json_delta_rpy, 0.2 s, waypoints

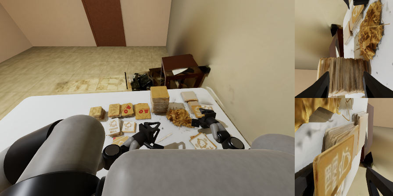R 468 -289 36, 90 13 -42, 41 6 91, 60. L 315 9 136, 63 -75 -20, -31 0 -95, 39. Base. Camera 66 59 603, 69 0 -72, 0 -100 0

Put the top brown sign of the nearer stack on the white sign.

{"right": {"position": {"x": -1.8, "y": 1.0, "z": 17.6}, "rotation": {"roll": -0.3, "pitch": -0.3, "yaw": -0.2}, "grip": 0.00}, "left": {"position": {"x": 0.3, "y": 0.0, "z": 0.4}, "rotation": {"roll": 0.2, "pitch": 0.3, "yaw": -0.2}, "grip": 0.45}}
